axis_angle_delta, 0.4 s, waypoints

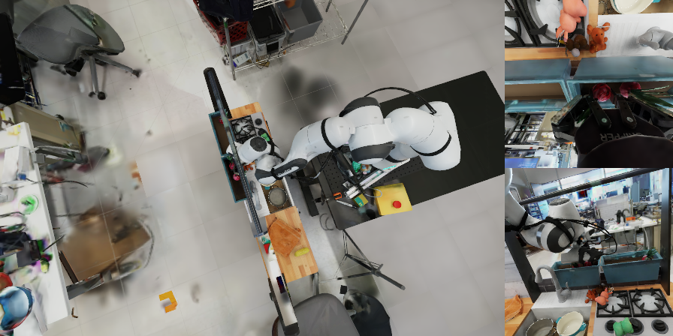R 777 -165 262, 42 0 -91, -3 100 -1, 42. Camera 721 45 1360, -4 -15 -99, -96 27 0

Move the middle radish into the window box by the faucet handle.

position: 0.0 -0.1 0.3; rotation: 0.22 -0.97 -0.07 0.3; gripper: 0.1
